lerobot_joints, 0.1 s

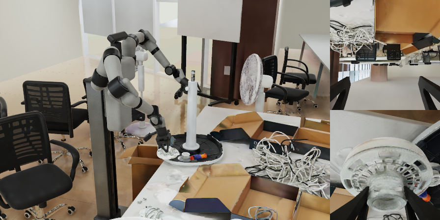R joints -60 46 -99 -113 -72 -11 -48, 310 -76 124, 28 6 -96, -18 98 1, 43. L joints -82 93 -112 -102 -96 14 5, 352 416 309, 82 -7 -57, 8 100 0, 89. Camera 860 -1661 965, -31 89 -34, 94 33 0
{"right_j1.pos": -60.4, "right_j2.pos": 45.7, "right_j3.pos": -99.0, "right_j4.pos": -112.6, "right_j5.pos": -72.2, "right_j6.pos": -10.8, "right_j7.pos": -48.3, "right_grip.pos": 48, "left_j1.pos": -81.5, "left_j2.pos": 92.9, "left_j3.pos": -112.4, "left_j4.pos": -101.8, "left_j5.pos": -96.3, "left_j6.pos": 13.9, "left_j7.pos": 4.5, "left_grip.pos": 98}

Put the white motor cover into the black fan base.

{"right_j1.pos": -59.8, "right_j2.pos": 39.9, "right_j3.pos": -99.0, "right_j4.pos": -112.1, "right_j5.pos": -73.3, "right_j6.pos": -12.7, "right_j7.pos": -50.3, "right_grip.pos": 0, "left_j1.pos": -81.5, "left_j2.pos": 92.9, "left_j3.pos": -112.4, "left_j4.pos": -101.8, "left_j5.pos": -96.3, "left_j6.pos": 13.9, "left_j7.pos": 4.5, "left_grip.pos": 100}
